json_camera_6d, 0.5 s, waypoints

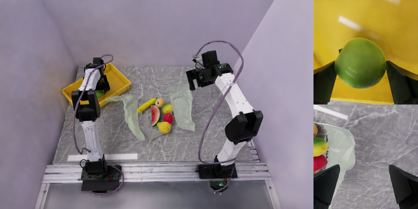R 230 -108 945, -18 -2 98, 93 -32 16, 86. L -382 -75 1089, -39 29 87, 87 -20 45, 85. Camera 970, 4 -51 -86
{"right": {"position": [0.230, -0.108, 0.945], "rotation": [-0.310, -0.948, -0.071, 0.934, -0.317, 0.164], "gripper": 0.086}, "left": {"position": [-0.382, -0.075, 1.089], "rotation": [-0.307, -0.935, 0.177, 0.868, -0.199, 0.455], "gripper": 0.085}}

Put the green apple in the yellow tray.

{"right": {"position": [0.230, -0.108, 0.945], "rotation": [-0.310, -0.948, -0.070, 0.934, -0.317, 0.165], "gripper": 0.086}, "left": {"position": [-0.373, -0.102, 1.035], "rotation": [-0.297, -0.937, 0.182, 0.875, -0.191, 0.446], "gripper": 0.086}}
